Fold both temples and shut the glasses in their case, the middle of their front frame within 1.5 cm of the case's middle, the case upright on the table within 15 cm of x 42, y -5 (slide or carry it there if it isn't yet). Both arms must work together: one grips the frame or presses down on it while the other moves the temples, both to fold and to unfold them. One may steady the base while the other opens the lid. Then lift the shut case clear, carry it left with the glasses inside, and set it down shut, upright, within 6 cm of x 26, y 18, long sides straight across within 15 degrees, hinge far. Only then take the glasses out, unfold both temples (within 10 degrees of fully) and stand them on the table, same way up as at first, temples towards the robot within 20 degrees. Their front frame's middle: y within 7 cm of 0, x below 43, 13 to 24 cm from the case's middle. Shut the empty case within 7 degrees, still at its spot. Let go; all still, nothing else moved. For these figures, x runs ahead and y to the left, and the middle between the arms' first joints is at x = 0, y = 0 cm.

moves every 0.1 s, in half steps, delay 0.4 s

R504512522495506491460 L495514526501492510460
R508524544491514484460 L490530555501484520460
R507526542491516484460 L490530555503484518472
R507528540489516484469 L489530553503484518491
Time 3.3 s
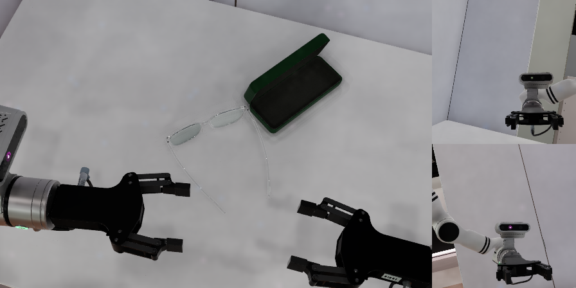C565 R519641289404495526525520595062e578615231 L491643294599501490490481402062e421612263

R508530545489516482481 L489534559502482522500
R507526542491514484500 L489530553503484520500
R507526542491516484500 L491532552503484518500
R508530545489518482500e504502482 L491536558501482520500
R507526542491516484500e509498487 L491532552501484520500
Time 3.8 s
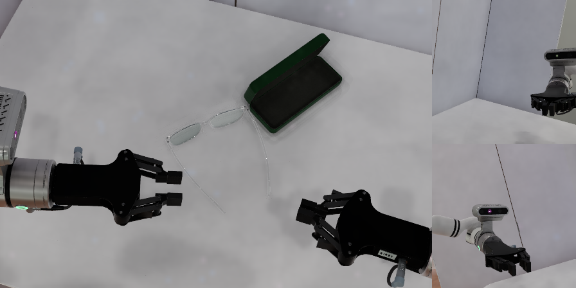C565 R521648302409513539541523588000e577617226 L488651310598520505509483402022e421612260

R512524544491516482500 L493534552501486520500
R513530548490518480500 L492540556502484522500
R509526541493514483500 L495532549503486518500
R507526540492516486500 L499534548503486518500e499500496
R506528546491518482500 L500542554502482522500e501502498
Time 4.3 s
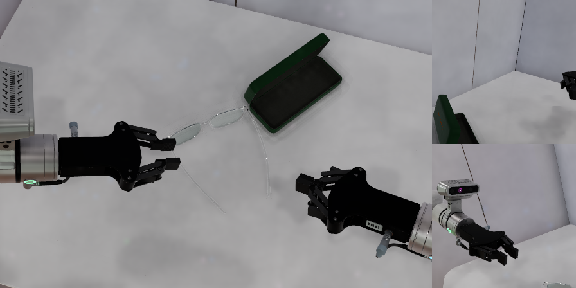C565 R523655313419531549557524579000e577617223 L486660324591537520526487404022e421613259

R503524543493514483500e512494507 L497536549503484520500
R504524545495514483500e516492514 L503542543503486520500
R512526551493518481500 L510550545502484522500
R508522544495516483500 L514542538503486518500
R502524547495516481500 L509520516502494508500
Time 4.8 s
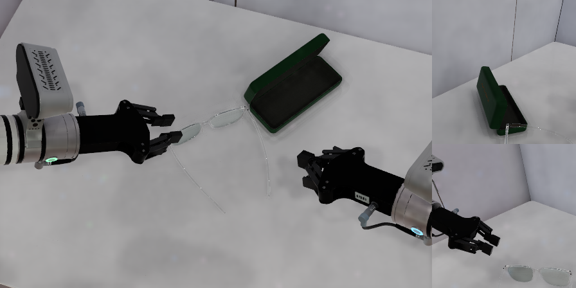C565 R524662322430545555569521569000e576618224 L485668336580550532540494409022e423614259

R501534556490520478500e491492544 L503504503e486496502
R496518540496512485500e503490534 Le480494501
R499516535500510485500 L496500499
R509526541496516485500
R494522539496512485500
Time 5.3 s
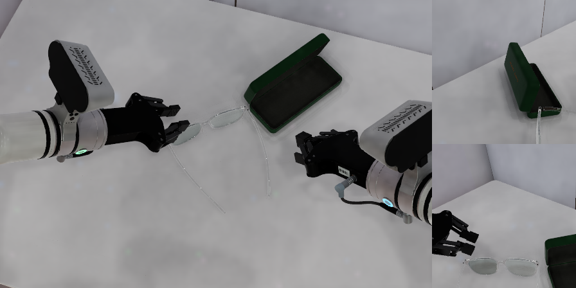C565 R526670335450561561583514554000e574616231 L487676343571558539548500412022e427615259

R490508525498506492500e496490530
R492508517498506492500e505488526
R503512520497508490500 Le482494503
R497510519499506490500 Le480494503
R492508515498506494500
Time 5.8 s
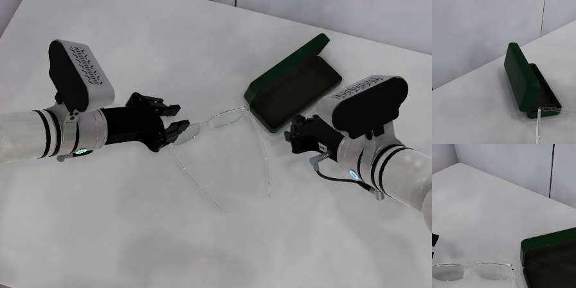C565 R526676342464568563590507544000e570615238 L487676343571559539548500412022e424614259

R492508510e499490521
R494508510499504496500e508486521
R501504512500504494500
R499502513500502494500
R496506509499504496500
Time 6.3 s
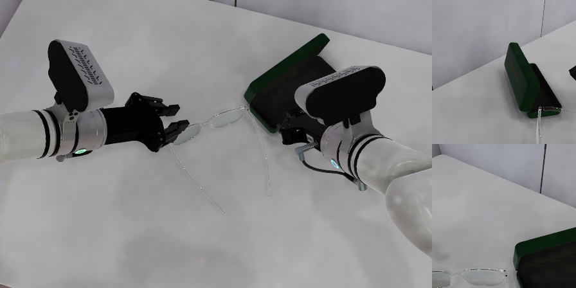C565 R526679345471572563592503538000e568613243 L486676343571559539548500412022e423614259

R494502508e502492514 Le486494504
R494502502e509492510 Le488494503
R501498504
R503498503
hold
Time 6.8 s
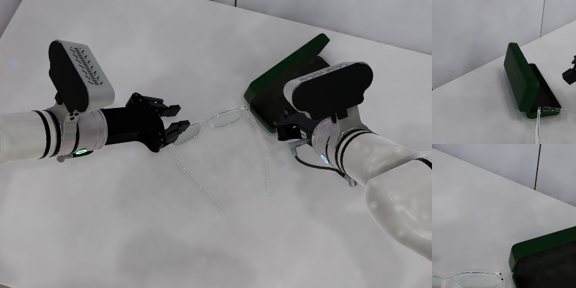C565 R525681347476573564594500535000e568612246 L487676342571558539548500412022e422613259

hold
hold
hold
hold
L507520502
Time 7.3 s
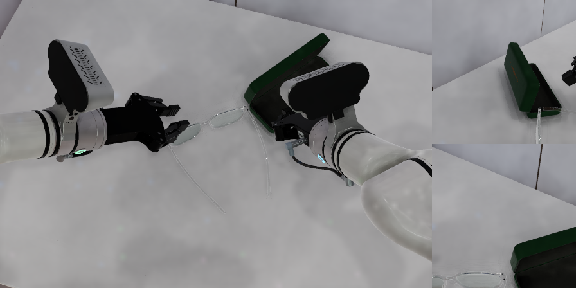C565 R525681347476573564593500536000e569611247 L487676343571558539548500412022e421613259

L513536503
L520542505
Re517488510 L521540509
Re520486511 L517528508
R505498503 L512514505
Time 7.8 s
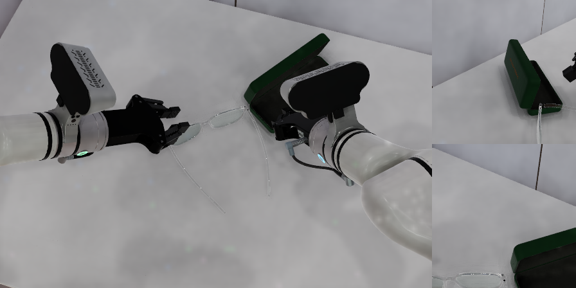C565 R525680348476573564593500536000e569611248 L487680343571559539548500412022e423613261

L505504505500500500478
R499502496 L503500503500500500478
L502498501500500500489
hold
hold
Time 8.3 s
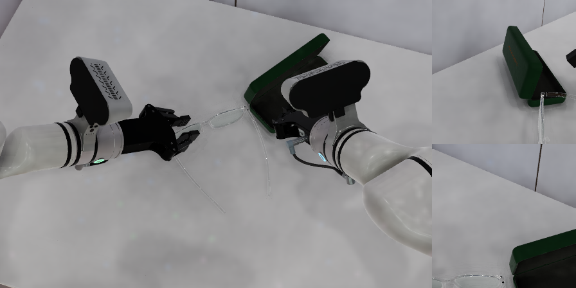C565 R526680348476573564593499536000e571609249 L490687344571559539548500412012e427613265

hold
hold
hold
R494504508 L498492499
R492508517498500499500 L493484498
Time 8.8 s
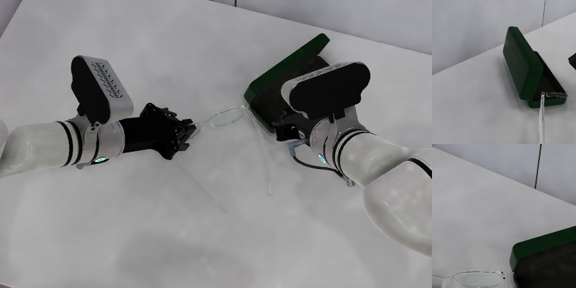C565 R526681347476573564594500535000e571609249 L490686344571559539548500412005e427613264

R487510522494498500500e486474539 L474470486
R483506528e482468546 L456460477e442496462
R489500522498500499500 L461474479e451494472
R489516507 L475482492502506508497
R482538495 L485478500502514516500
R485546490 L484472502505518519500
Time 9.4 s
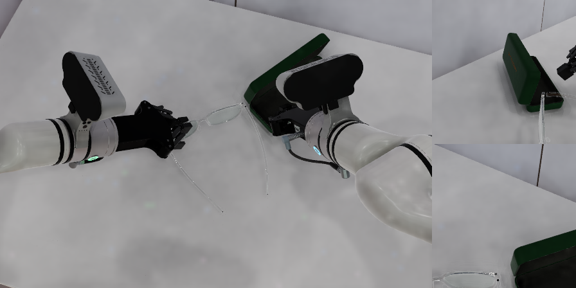C565 R524683351476575562593501536000e568606254 L486680342571559539548500412005e423612262

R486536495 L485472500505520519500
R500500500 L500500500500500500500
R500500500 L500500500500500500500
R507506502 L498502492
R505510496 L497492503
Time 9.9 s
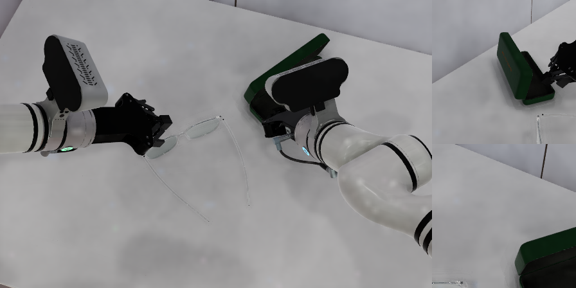C565 R523690352477576561594500535000e563605257 L481675340567566533538506408000e415609262

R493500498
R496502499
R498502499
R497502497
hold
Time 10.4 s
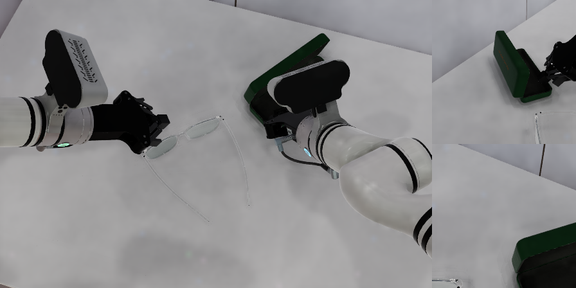C565 R523690352477576561594500535000e563604257 L482675340568566533538507408000e414609263

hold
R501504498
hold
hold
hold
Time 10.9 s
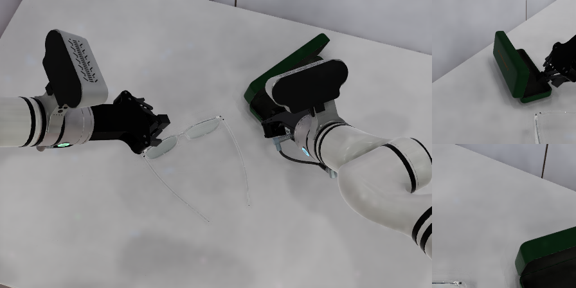C565 R522690352477575561593500536000e562604258 L482675340568566533538506408000e414609262

hold
R494502500 L495508495498490494522
R489506499 L491514490497482488522
R487506499 L488518487496476486517
R490504501 L489514491498476486500
R494504500 L499524496499486490500
R496504499 L505530505499494496500
R496502501e504492507 L508518506
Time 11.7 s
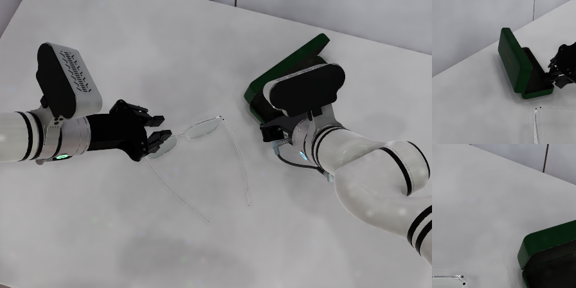C565 R521692351477576561594500535000e561605258 L480677338567563539548503412021e415611258

R496502499e506490509 L508512508
L506516509
R502500501 L506516507
L505510505
R502500499 L505508505
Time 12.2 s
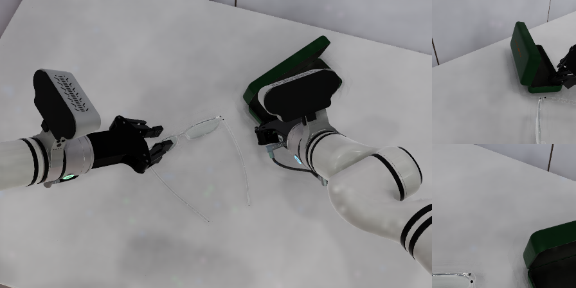C565 R520693351476576561593500536000e560604258 L480684338567561542553500415021e418614254

R501500498 L506508507e499496511
L504504505e494496510
L499500504502500499478
L499500502502500499478
L501500502500500500489
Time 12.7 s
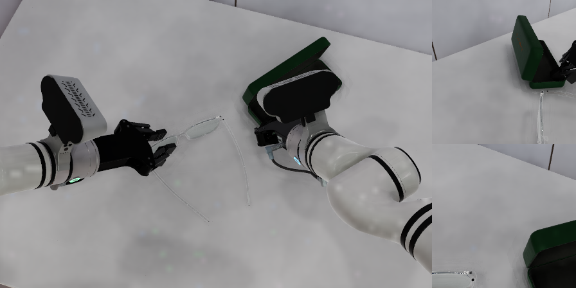C565 R520693350476575561593500536000e561604258 L481687338567561542554499416021e420614255

hold
hold
hold
hold
hold
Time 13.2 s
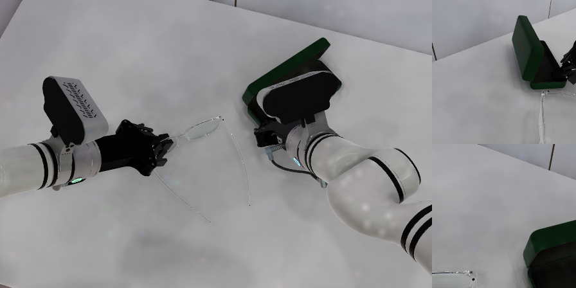C565 R520693350477576561593500536000e561604258 L481687339568560542553500415004e419613256

L499494502
L499490502
Re506490509 L500488500
Re506490509 L501496496
hold
L499502496
hold
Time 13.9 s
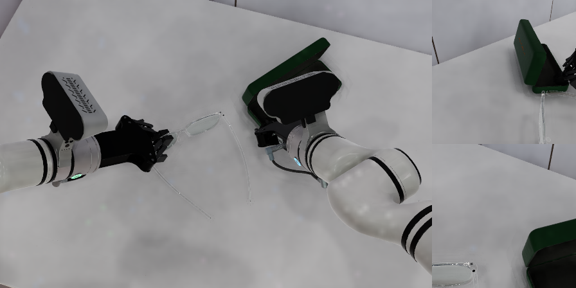C565 R520694350477576561594500535000e561604258 L482685339568560543553500415004e419613256

hold
hold
hold
hold
R497500497 L492486500
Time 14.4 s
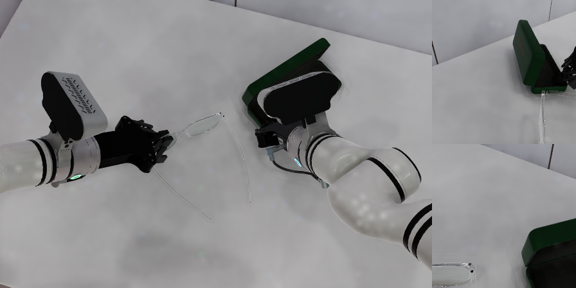C565 R520694350477576561593500536000e562603259 L481685339567560543553500415004e418613255

R496500493500498500500 L485472500
R496502485499494498500 L478458502
R500504477 L473452499
R500506469496496499500 L479458499503510512497
R500508463495494497500e530502490 L489468497504518522497
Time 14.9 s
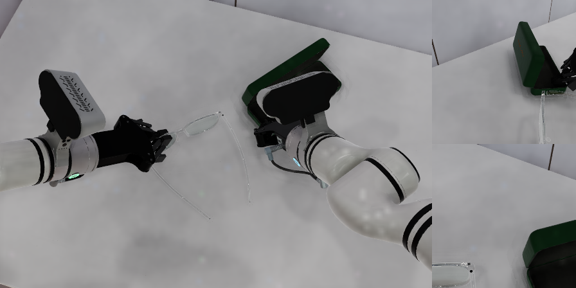C565 R519693350476575561593500536000e563603259 L480682339568560543554500416004e416612255

R500508452495492497500 L497468497505524526497
R500508446495488495500 L496468495507526525497
R502510437495488495500 L500470492504526524497
R498508430495488495500 L501470489504524522497
R498510424493488496500 L504470491504524522497
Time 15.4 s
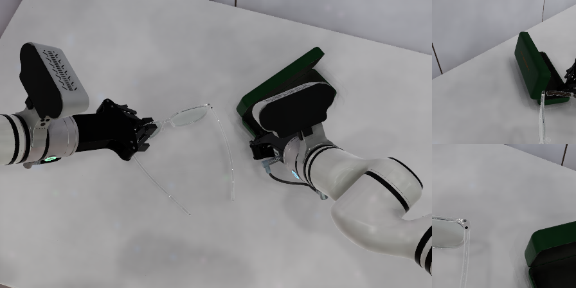C565 R517693342473576558591500542000e568605255 L476672338564567537545506411004e408607258

R497512422493488496500 L503474489501524520497
R504512445493492496500 L502482493502518514497
R501510444493490496500 L504484491501516512497
R495504435495488495500 L505482486502520514497
R496506439495490495500 L508480492503518512497
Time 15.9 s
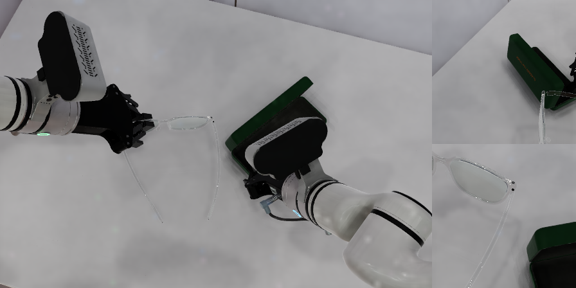C565 R513693324467580551584500553000e577607249 L477665335556579525521516403004e404599268

R499506442495490495500 L508484490501518512497
R497504435495486495500 L508484483500520515497
R495506445497490497500e511510472 L509484489499516513497
R497506445497492497500e507518463 L509484487499518513497
R492504432497492497500 L510484485499522513497
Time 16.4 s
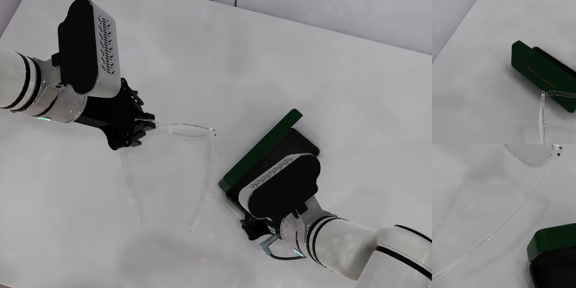C565 R512694311465582545579500561000e581608244 L477662332551584518506518402004e405594275

R492504440496494499500 L509486487501518510497
R494502446 L512486484499520511497
R495500443 L515486479498526515497
R495502450 L521482478498530515497
R495502468e492516465 L518482476495532514497
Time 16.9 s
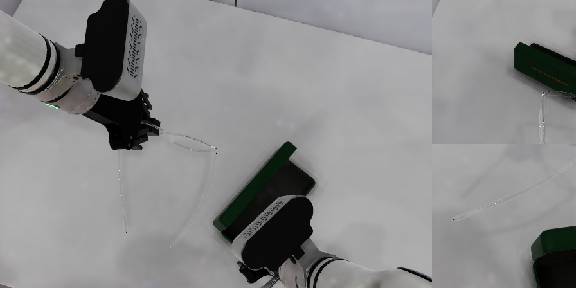C565 R509694295463584540573500568000e584610236 L480658328542590509486516402004e409588284

R498488486e494510479 L519484478495530514497
R498476492 L523486479495530514497
R501452502499504502500 L523490479494528510497
R506436507499506504500 L520492482494522508497
R505428511500504506500 L518494483496520507497
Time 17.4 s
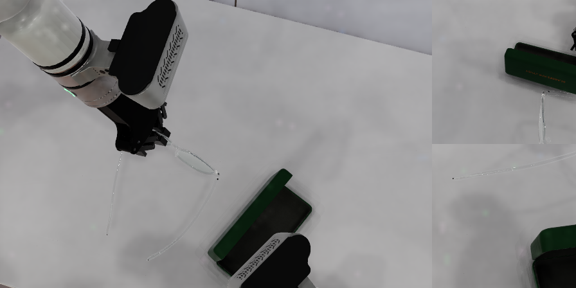C565 R508692287463584539573500568000e585612230 L483654323531595497459510409004e418582292

R507460504 L513494488497512503497
R503462512501502504500e502498501 L514496490497512503497
R500446516500504506500e500498506 L516496489495518505497
R496430522500506508500 L523494485493522506497
R499462511 L514496490497512505497
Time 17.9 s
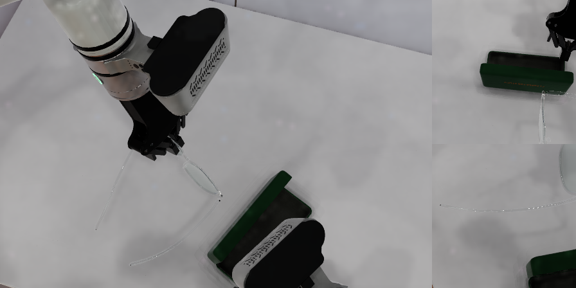C565 R508678289461583540575504566000e587610231 L487652319523597488444503417004e428578297

R495462518499502502522 L514498490497512505497
R492450525497504505522 L516498489495518505497
R486438533500502508517 L522496490493518504497
R490462517 L516498491495512504497
R491474521501502502500e488498518 L509498495
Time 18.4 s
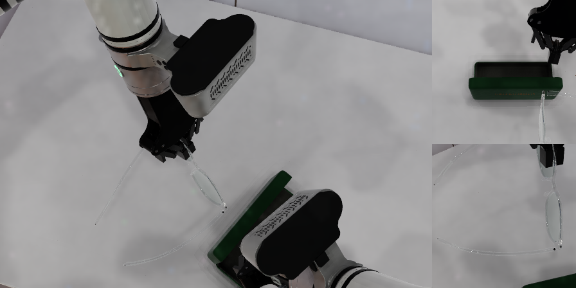C565 R507665293458581541578509562012e587609235 L490652317516597482433498426004e436575299

R489478522499502504500e484502517 L503500497
R485478521
R488484516
R489486511501502502500
R492490510
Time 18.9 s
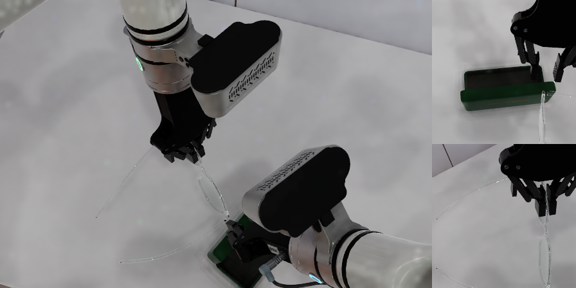C565 R504656300455579541578512561022e586607241 L493651316513597479428494431004e442573300

R494492510
R494492510499500502500
R493492506
R494490508
R496492507501500502500
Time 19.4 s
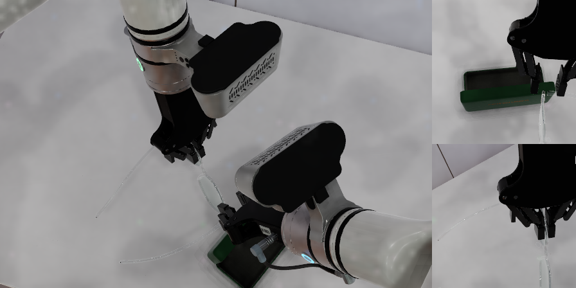C565 R502653303455579541579513560022e584606245 L493652316513597479428494431004e442573300

R497498503
hold
hold
hold
R491512506
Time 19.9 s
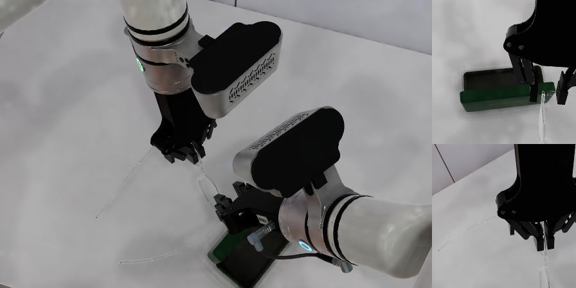C565 R501652304454579541579515560022e583606246 L493652316513597479428494431004e442573300

R485522512
R482522511502502501500
R484514511
R489514507
R493512506
R491512505
R493510506
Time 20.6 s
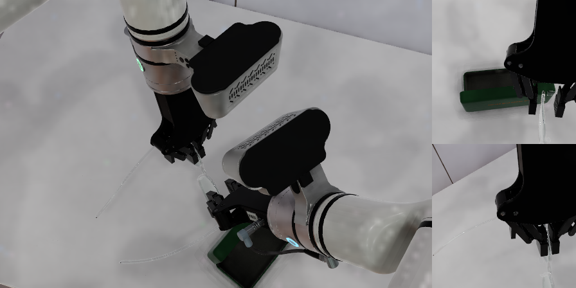C565 R498656306454578542579515560022e581607246 L493652316513597479428494431004e442573300

R493510506e500494508
R493508506e501492510
R497504505500498500479
R501500502500500500479
R501500502500500500489
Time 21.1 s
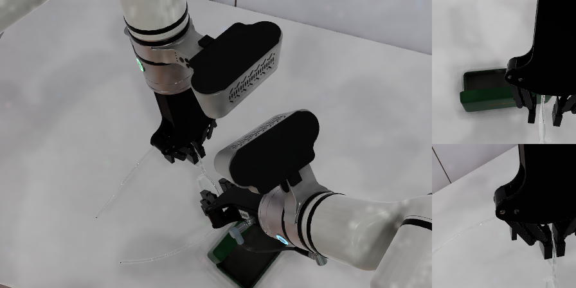C565 R496659308453578542579515559022e579608246 L493652316513597479428494431004e442573300

R500498500
hold
hold
hold
hold
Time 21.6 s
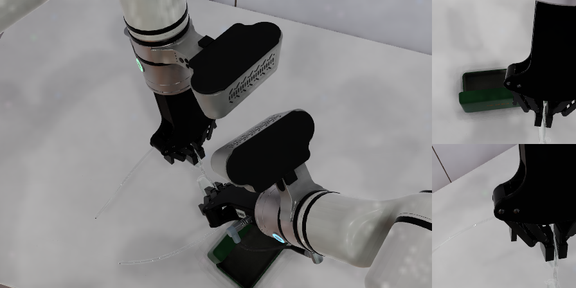C565 R497660308454578542579515560004e580607247 L493652316513597478428494431004e442573300

hold
hold
hold
hold
L500500500500500500517
L500500500500500500517
L500500500500500500513
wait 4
L501496498
L501492498
